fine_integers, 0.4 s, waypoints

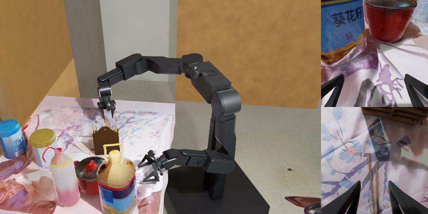R 631 -236 110, 0 25 -97, 100 -2 0, 45. L 558 224 63, 93 -2 -38, -2 -100 1, 99. Base. Camera 861 1369 1270, -27 -78 -56, -94 33 0
63061,-23602,10994,-21015,-20652,-2671,4459,55828,22358,6309,25950,-147,17408,9932,0,0,0

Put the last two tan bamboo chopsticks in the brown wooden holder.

62932,-23962,4857,-21755,-22808,-28,4584,55857,22349,6315,25938,-142,17406,9932,0,0,5
